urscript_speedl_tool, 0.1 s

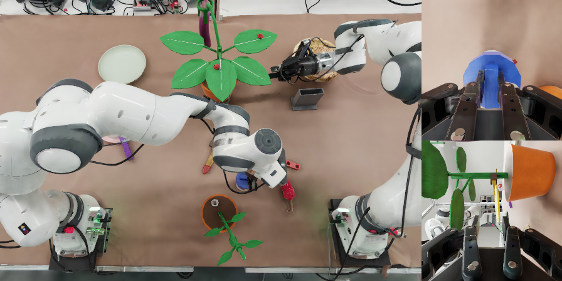R 241 886 615, -98 0 -22, 0 100 -1, 36. L 135 947 206, 2 100 -4, -2 -4 -100, 15. Camera 1053, -1 94 35, 100 1 0

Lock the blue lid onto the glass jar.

speedl(in_tool([-0.006, 0.002, -0.006, 0.00, 0.00, 0.00]), a=5) # right
rq_move(149) # right
speedl(in_tool([0.004, 0.000, 0.000, 0.00, 0.00, 0.00]), a=5) # left
rq_move(254) # left
